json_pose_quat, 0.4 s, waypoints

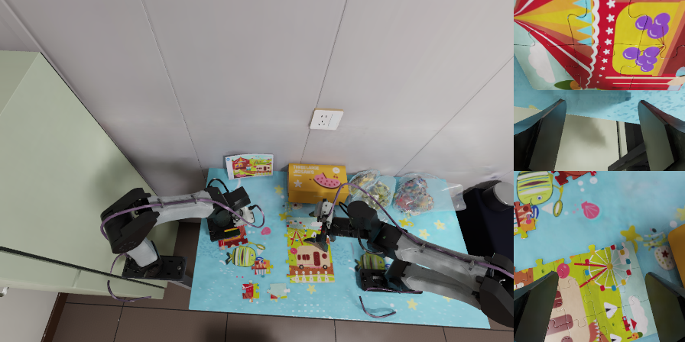R 140 -118 115, 19 87 -45, 98 -21 -1, 87. L 144 208 24, 1 -1 -100, -96 -28 0, 72. Camera -126 46 1001, 47 2 -88, 6 -100 1
{"right": {"position": [0.140, -0.118, 0.115], "rotation": [0.332, -0.664, -0.533, -0.407], "gripper": 0.087}, "left": {"position": [0.144, 0.208, 0.024], "rotation": [0.002, 0.799, -0.602, 0.007], "gripper": 0.072}}

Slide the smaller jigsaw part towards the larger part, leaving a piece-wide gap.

{"right": {"rotation": [0.331, -0.664, -0.533, -0.406]}, "left": {"position": [0.143, 0.208, 0.018], "rotation": [0.003, 0.799, -0.602, 0.006]}}
